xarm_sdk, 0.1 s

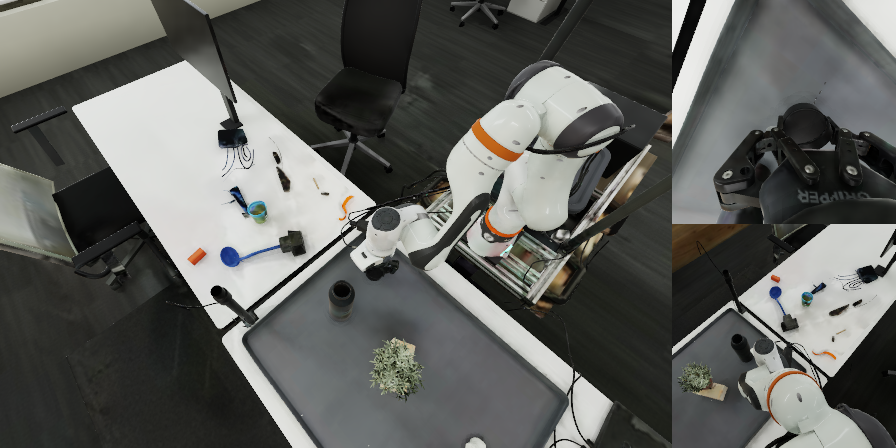R 415 -191 48, -2 2 -100, -57 82 3, 60. Camera 771 -6 1002, -35 -38 -86, -74 67 0
arm.set_servo_cartesian([415.2, -191.2, 47.6, 178.3, 0.0, -145.2])
arm.set_gripper_position(577)

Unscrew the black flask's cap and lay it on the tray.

arm.set_servo_cartesian([413.0, -191.6, 29.9, 179.5, -0.1, -144.9])
arm.set_gripper_position(192)
